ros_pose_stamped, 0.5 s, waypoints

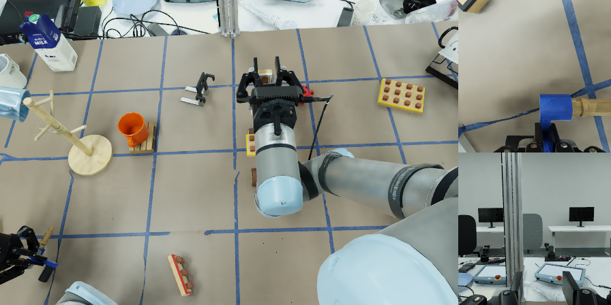R 616 -83 300, 100 1 -1, 1 -100 0, 43. L 248 482 62, -8 -21 -97, 94 -35 0, 10. Camera 177 -20 802, 42 4 -91, -2 -100 -5
right_pose: {position: {x: 0.6164, y: -0.0831, z: 0.3004}, orientation: {x: -0.709, y: -0.002, z: -0.705, w: 0.004}}
right_gripper: {position: 0.0432}
left_pose: {position: {x: 0.2477, y: 0.4817, z: 0.0625}, orientation: {x: 0.816, y: 0.566, z: -0.093, w: 0.064}}
left_gripper: {position: 0.0096}

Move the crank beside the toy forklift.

right_pose: {position: {x: 0.6164, y: -0.0832, z: 0.3005}, orientation: {x: -0.709, y: -0.002, z: -0.705, w: 0.004}}
right_gripper: {position: 0.0430}
left_pose: {position: {x: 0.3290, y: 0.3442, z: 0.1365}, orientation: {x: 0.816, y: 0.567, z: -0.089, w: 0.059}}
left_gripper: {position: 0.0002}
